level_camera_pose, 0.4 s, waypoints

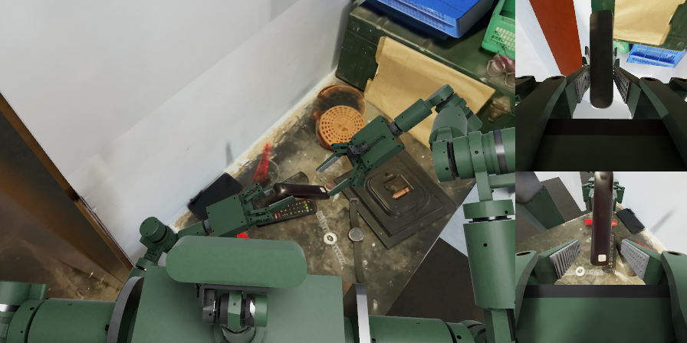R 180 938 561, -65 73 -21, -33 -2 95, 67. L 75 943 530, 91 -32 28, -29 1 96, 39. Camera 1145, 0 85 53, 100 0 0
R545735390435573479467498595067 L519736382591468528471501596039

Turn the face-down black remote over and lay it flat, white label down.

R545732391435573479467498595068 L519732382591468528471501596033
